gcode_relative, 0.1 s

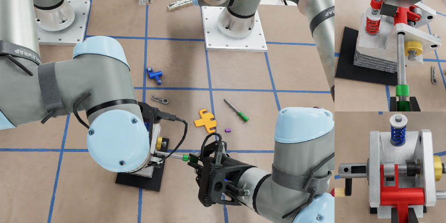R 644 -11 187, -28 5 -96, 20 98 -1, 12. L 649 128 183, -54 -46 -71, -83 15 53, 16. Camera 866 18 799, -50 6 -87, 2 100 6

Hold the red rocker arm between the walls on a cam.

T1 G91 G1 X0.0 Y-0.1 Z-0.4 A0.0 B0.0 C0.0 S0.2
T2 G91 G1 X-0.1 Y-1.6 Z0.3 A-0.1 B0.0 C-0.2 S4.4
